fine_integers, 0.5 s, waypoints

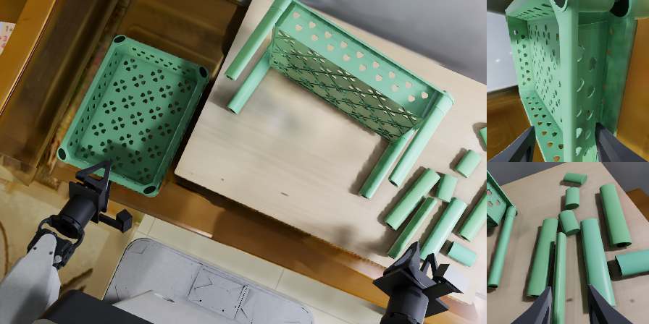R 361 -295 314, 84 -8 -53, -23 -95 -22, 31. L 280 313 88, 84 -1 -54, -54 0 -84, 51. Camera 245 -19 1284, 14 6 -99, 40 -92 0
36055,-29534,31386,-26391,4793,-14780,3067,28048,31324,8750,-16089,16210,-8955,5065

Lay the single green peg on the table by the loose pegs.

36053,-29533,31374,-26395,4789,-14776,3178,27095,31546,4891,-16272,16364,-8847,5133
